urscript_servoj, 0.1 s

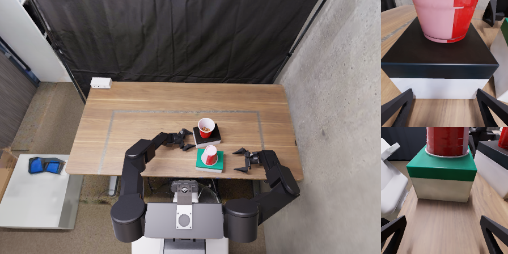R joints -34 46 51 -55 22 65 -66, 379 -286 48, 0 94 -33, 100 0 0, 97. L joints 55 -11 -89 33 42 -42 25, 528 -26 34, 19 -92 -34, -98 -21 2, 88. Camera -81 -23 1340, 47 1 -88, 2 -100 0
servoj([-0.5948, 0.8041, 0.8865, -0.9685, 0.3816, 1.1400, -1.1543]) # right
rq_move(7) # right
servoj([0.9534, -0.1864, -1.5567, 0.5693, 0.7285, -0.7417, 0.4308]) # left
rq_move(32) # left

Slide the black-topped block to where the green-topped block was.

rq_move(6) # right
servoj([0.9685, -0.1630, -1.5539, 0.5566, 0.7290, -0.7400, 0.4237]) # left
rq_move(30) # left
